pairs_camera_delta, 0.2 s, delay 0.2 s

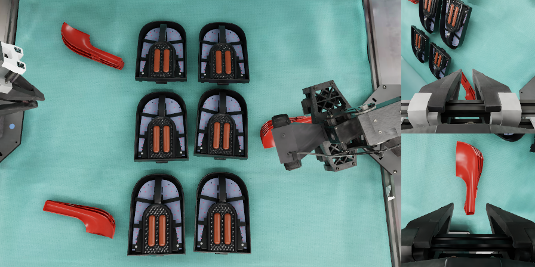R 216 -13 692, -9 0 100, -28 -96 -3, 50. L -279 -56 599, 57 20 80, -74 55 39, 15. Camera 791, 1 -23 -97

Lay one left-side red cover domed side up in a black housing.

R: position x=+0 y=+0 z=+15 rotation rx=+0.3 ry=+0.0 rz=+1.0 grip=+1 | L: position x=+0 y=+0 z=+0 rotation rx=+0.0 ry=+0.1 rz=+0.0
